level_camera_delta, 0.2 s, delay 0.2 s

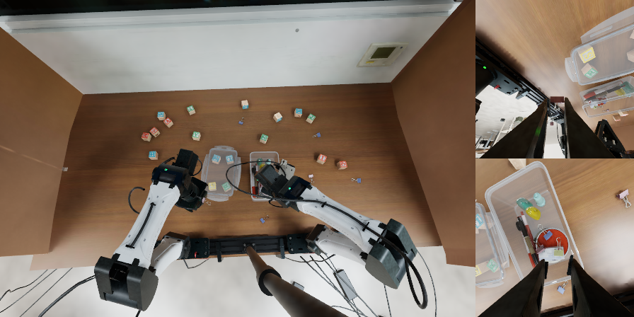R 142 807 199, 0 94 35, 92 14 -37, 28. L -126 767 141, 25 96 -10, 46 -3 89, 18. Camera 918, 0 93 36, 100 0 0

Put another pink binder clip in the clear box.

R524476516496490498519 L557494517500516501486
